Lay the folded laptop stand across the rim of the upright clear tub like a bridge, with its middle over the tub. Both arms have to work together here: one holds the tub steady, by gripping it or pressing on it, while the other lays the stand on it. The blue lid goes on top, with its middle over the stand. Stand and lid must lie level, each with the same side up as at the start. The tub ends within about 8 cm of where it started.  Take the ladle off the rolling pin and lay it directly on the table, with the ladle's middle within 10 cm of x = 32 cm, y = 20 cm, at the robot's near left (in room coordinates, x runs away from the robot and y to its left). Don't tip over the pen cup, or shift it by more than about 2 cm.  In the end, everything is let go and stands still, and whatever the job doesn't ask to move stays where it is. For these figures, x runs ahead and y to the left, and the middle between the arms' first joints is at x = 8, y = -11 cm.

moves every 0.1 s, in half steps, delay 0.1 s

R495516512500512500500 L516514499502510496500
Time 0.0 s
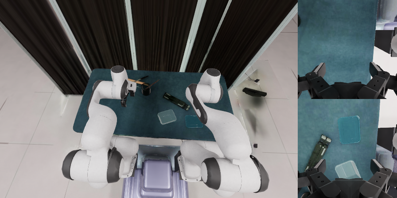C559 R581733377499600499491499400085e572650260 L456735385499600498494497400085e448649268

R489532523500522500500 L534528498502520492500
R482554541500534500500 L554548497503534486490
R475574554500540500500 L570564496505540482490
R479570547500536500500 L562560496503534484493
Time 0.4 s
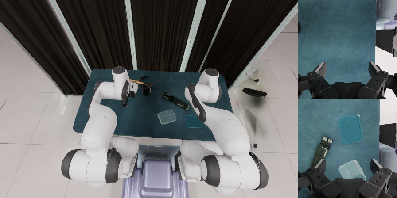C559 R580735379499600500484500401085e572649262 L459736385500600498487498401082e447649268

R479576549500530500500 L558562497503534484494
R481576553500528500500 L556558499503534484494
R481576555500526500500 L556558499503534482500
R480580559500522502500 L560560498501534482494
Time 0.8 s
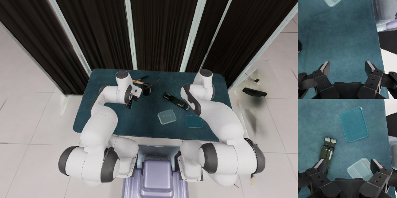C559 R577746387500600500467500406085e571645274 L468744384507600500468502405069e443649270

R480582563500520502500 L560562496501536482494
R480580565500518502500 L560562498503536484500
R480582569500518502500 L560562498503536484494
R478582571498518502500 L560564498503536484494
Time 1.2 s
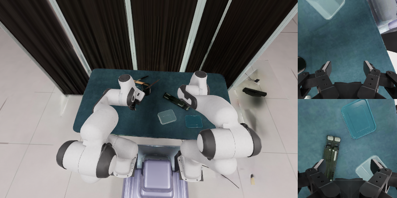C559 R575757395500600500459501409085e572642288 L476751384514599499452506412062e441647275

R480580571498516502500 L558562499501534484500
R480582571498516500500 L558562499501534484500
R482584573500516500500 L558564499501536484500
R484582571500514498500 L558562499503534484500
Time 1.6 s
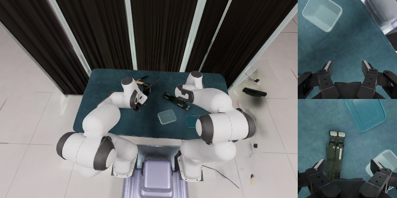C559 R572768403499600500453500412085e573642303 L485758383521598497438511422057e439645282

R484584571500514498500 L560568498503536484492
R484586573500514498500 L564570498503540484492
R486572563500512500500 L554564499503534486495
R487564557500510500500 L556570501503536486500
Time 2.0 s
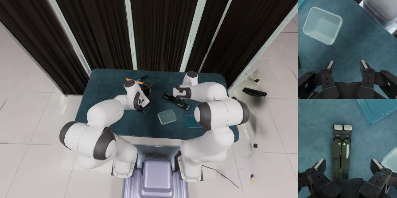C559 R570779412500600500447500415085e575645318 L494765382529596494426518435049e440643292

R489556551500510500500 L560572502503540486500
R490540539502508500500 L548560505503532488500
R492526527 L549560509503532490492
R495514516 L545554513504528492492
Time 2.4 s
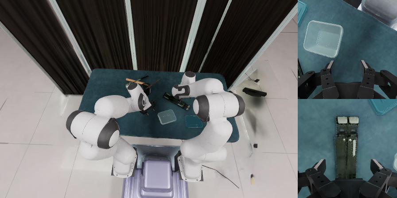C559 R569786417499600499444499417085e576649328 L501772380534593490418525448049e443642301

R495506510 L543552513504528492495
R496504508 L537548514504524494500
R496504504 L523538513504516496500
R496504502 L519534513502514498500
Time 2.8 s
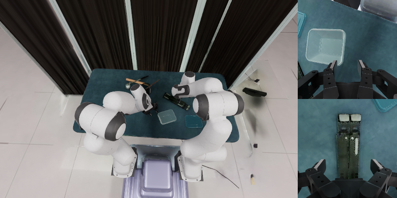C559 R569787419499600500443500418085e576650330 L508778380538592486413530460041e449642310

R498504500 L517530511502512498500
L517528511502512498500
L519528509502510498500
L518528507502510498500
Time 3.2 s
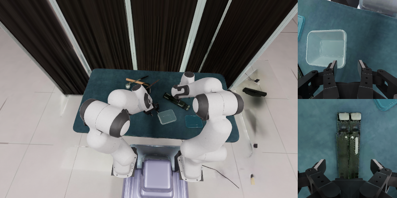C559 R568788419500600500443500418085e576650330 L510781381538591485412532466041e453642314

L516526507502510496500
L514526505502510498500
L510522505502508498500
L506518506
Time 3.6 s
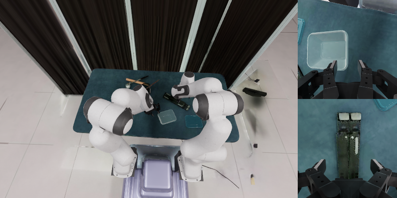C559 R568788419500600500443500418085e576650331 L512783381539590484411534470041e456643316

L504514506
L504512506
L504510506
L502510504
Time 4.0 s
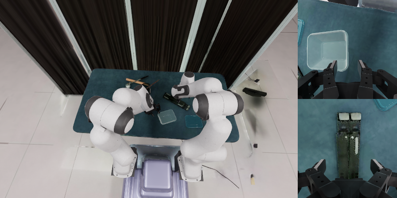C559 R568788419500600500443500418085e576650331 L513784381540590484410534472041e457643317

L500508504
L500506502
hold
hold
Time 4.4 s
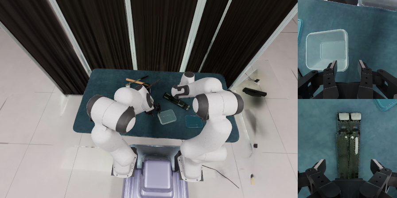C559 R568788419500600500443500418085e576650331 L513785382539590483410534472041e458644318

hold
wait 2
R500518500 L508514496
R500536498500502500500 L517528491500498500500
R500556498 L521542487
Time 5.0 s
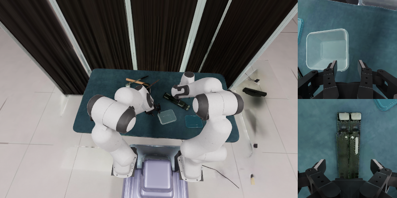C559 R568788420500600500443500418085e576650331 L514786382540590484411535472041e459644319

R502568496 L521548487
R502564496 L519542491
R500558496 L518538495
R500548498 L518534497
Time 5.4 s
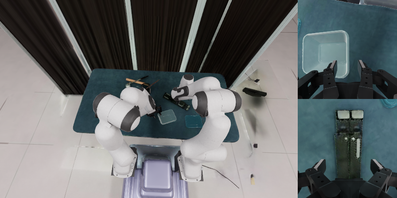C559 R568796419499600500443500418085e577653336 L516791380540590484411534471041e464645322

R498538500 L516530499
R498530502 L514526499
R498526502 L510518499
R498524502 L508510500
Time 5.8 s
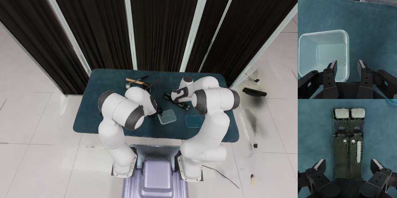C559 R568801419499600500443500418085e577655340 L518795379540590484411534471041e468647324

R498524504 L506504500
R498526504 L506502500
R498524504 L506502500
R498518504 L506502498
